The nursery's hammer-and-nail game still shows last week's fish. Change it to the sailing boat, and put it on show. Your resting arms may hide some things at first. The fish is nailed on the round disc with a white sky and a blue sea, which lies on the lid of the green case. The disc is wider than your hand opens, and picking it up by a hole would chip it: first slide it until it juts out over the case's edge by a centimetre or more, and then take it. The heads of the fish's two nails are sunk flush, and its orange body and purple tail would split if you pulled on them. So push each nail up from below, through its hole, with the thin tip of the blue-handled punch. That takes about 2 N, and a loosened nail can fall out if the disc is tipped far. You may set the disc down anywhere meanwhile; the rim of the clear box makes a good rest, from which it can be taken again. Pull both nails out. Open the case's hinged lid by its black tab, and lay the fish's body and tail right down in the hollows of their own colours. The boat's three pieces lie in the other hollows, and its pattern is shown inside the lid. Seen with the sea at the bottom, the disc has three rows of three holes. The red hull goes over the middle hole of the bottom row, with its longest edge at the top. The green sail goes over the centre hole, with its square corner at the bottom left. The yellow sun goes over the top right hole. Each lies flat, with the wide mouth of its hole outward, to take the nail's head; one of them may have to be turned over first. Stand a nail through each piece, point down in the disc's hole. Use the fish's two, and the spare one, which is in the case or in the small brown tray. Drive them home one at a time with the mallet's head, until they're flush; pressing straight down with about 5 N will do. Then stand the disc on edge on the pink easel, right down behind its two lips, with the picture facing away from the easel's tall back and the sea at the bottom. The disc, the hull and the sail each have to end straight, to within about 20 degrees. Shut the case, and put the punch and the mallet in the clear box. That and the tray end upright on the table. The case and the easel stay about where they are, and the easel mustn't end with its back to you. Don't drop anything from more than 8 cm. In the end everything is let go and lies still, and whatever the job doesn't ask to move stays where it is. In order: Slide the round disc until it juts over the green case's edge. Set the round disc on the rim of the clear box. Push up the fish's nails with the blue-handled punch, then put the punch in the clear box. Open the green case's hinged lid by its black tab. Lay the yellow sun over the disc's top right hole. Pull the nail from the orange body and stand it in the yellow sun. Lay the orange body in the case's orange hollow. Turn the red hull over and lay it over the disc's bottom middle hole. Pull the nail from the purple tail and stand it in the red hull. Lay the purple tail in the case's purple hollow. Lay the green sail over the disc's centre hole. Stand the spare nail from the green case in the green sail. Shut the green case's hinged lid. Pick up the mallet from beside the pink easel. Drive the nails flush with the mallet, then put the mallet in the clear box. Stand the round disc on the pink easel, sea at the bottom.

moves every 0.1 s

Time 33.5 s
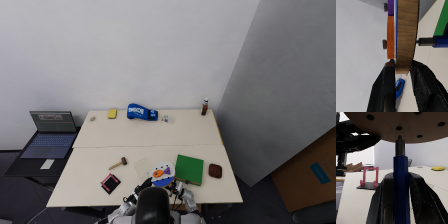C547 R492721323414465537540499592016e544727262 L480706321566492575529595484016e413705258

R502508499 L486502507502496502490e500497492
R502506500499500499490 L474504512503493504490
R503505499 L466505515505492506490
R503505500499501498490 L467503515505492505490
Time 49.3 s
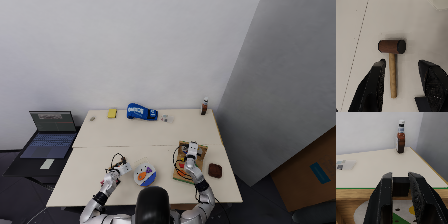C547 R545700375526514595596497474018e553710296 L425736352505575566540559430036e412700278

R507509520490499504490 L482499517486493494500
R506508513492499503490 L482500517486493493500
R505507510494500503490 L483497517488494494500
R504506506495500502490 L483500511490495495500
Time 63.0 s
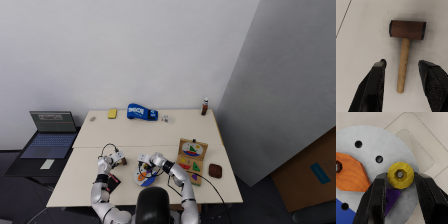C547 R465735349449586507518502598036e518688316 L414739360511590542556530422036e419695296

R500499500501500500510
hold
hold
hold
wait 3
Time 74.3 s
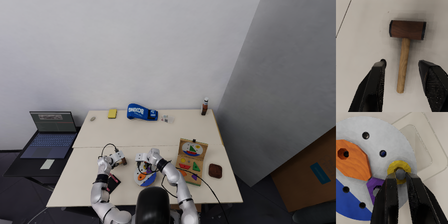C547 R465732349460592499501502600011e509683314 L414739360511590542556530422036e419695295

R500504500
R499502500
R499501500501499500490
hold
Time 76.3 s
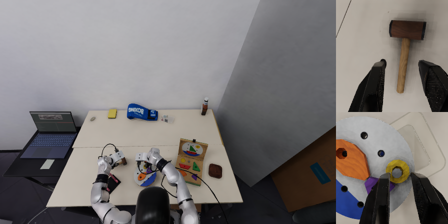C547 R466731350461592500501501600023e508682314 L414739360511590542556530422036e419695295

R500482497502496498505
R496481493501493497505
R496486488502488495511
R496491486503484494509
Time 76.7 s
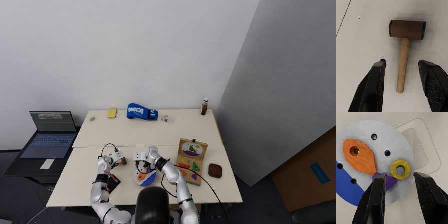C547 R465726348464593498491499600033e508679314 L414739360511590542556530422036e419695295

R495496482504480493515
R495498482505479493511
R497499484505480492513
R498499487504481492509
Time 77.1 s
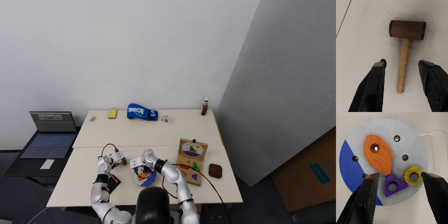C547 R463725342473596494467496594051e508677313 L414739360511590542556530422036e419695295

R497499488504480492508
R497500486503479492500
R497502487502481493500
R498504489500485493500
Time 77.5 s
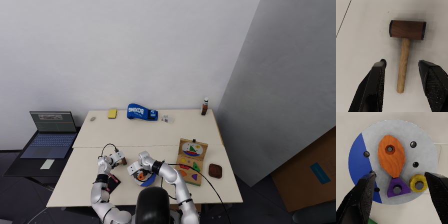C547 R462726337484598492446498584056e506676312 L414739360511590542556530422036e419695295

R498504491500488494500
R500501497500493497500
R500502498500495498500
R499504498500494498500
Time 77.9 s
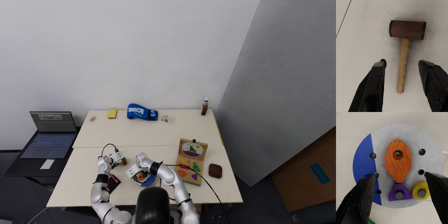C547 R461727335489599490437501578056e504677311 L414739360511590542556530422036e419695295

R499506497500494497500
R500505498500495498500
R500504499
R500502501
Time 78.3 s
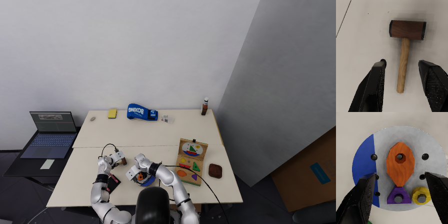C547 R461729334492599490433502574056e502678311 L414739360511590542556530422036e419695295

Re498496499
Re499496499
hold
hold
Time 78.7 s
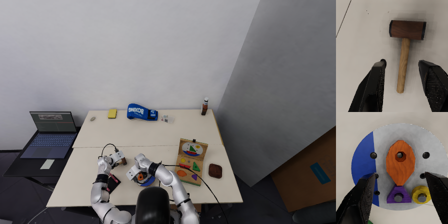C547 R462729334492599490433502574056e502677311 L414739360511590542556530422036e419695295

hold
hold
hold
R500504499
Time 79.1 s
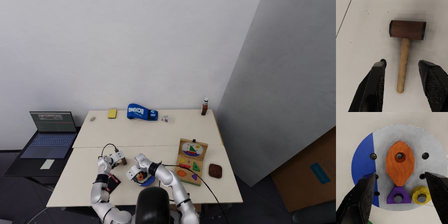C547 R461729334492599490433502574056e502678311 L414739360511590542556530422036e419695295

R500507499
R500510498500499499500
R500510498
R499509499
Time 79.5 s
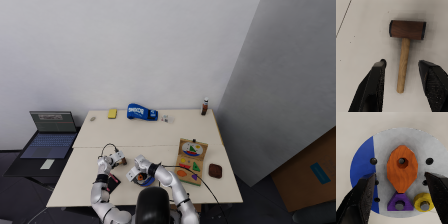C547 R461732333492599489433503574056e501679310 L414739360511590542556530422036e419695295

R500509501
R500509501
R501506502
R501503502
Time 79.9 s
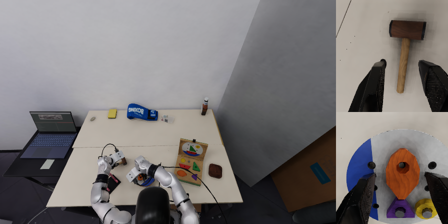C547 R461735333492599489433503574056e501681310 L414739360511590542556530422036e419695295

R500501502502499500500
R500501502
hold
R502501502
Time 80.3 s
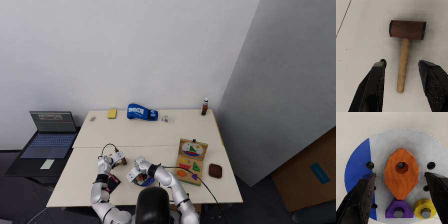C547 R460735333492599490432502573056e501681310 L414739360511590542556530422036e419695295

hold
hold
hold
hold
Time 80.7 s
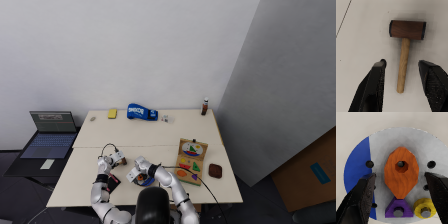C547 R461735334492599491432502573056e501681310 L414739360511590542556530422036e419695295

R500500500500501500460
R500500500500501500460
R500500500500500500460
R500500500499500500464
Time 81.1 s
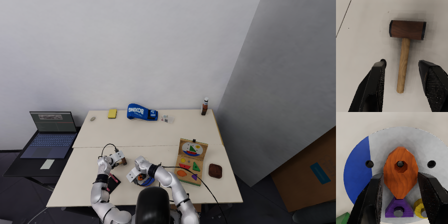C547 R461735334492599491432502574037e501681310 L414739360511590542556530422036e419695295

R500500500499500500464
R500500500500500500464
hold
hold
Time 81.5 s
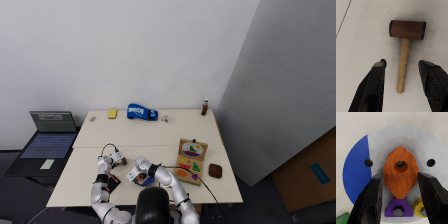C547 R461735334492599491433501574037e501681310 L414739360511590542556530422036e419695295

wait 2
R499497499
R498494500500500501490
R498488500
R499482501
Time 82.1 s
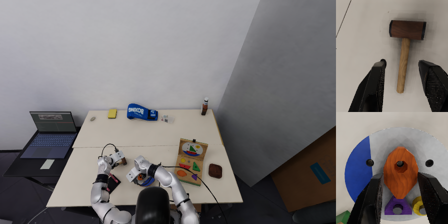C547 R461733334492599491432501573037e502679310 L414739360511590542556530422036e419695295

R503476502500502501490
R507473502500504501490
R520478502499509500490
R530486502498514500490
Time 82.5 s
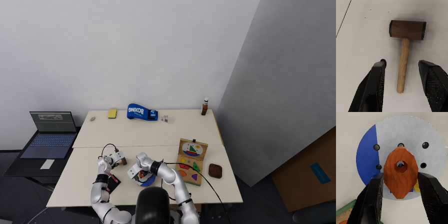C547 R466725336492599492437501578037e507674312 L414739360511590542556530422036e419695295

R537494502498517500490
R537497501499517500490
R531499500500514500490
R531502500500515500490
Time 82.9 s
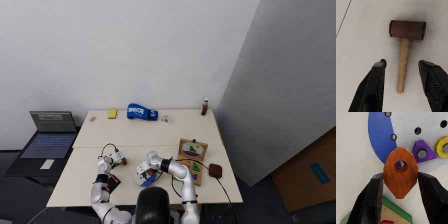C547 R479724337491599493454503589037e519670315 L414739360511590542556530422036e419695295

R534504501500516500490
R532504503500515500490
R532505502500514500490
R534507503500515501490
